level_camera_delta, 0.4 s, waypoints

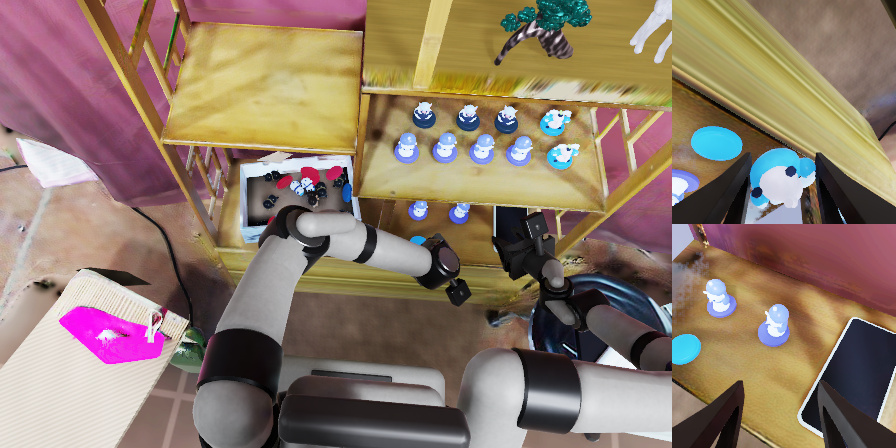R 373 1013 423, -36 53 77, 90 0 43, 47. L 189 1077 379, -19 97 17, -76 -3 -65, 40. Camera 1135, 1 91 41, 100 -1 0

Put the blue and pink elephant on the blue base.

R500500500500500500501 L518505520507506503495
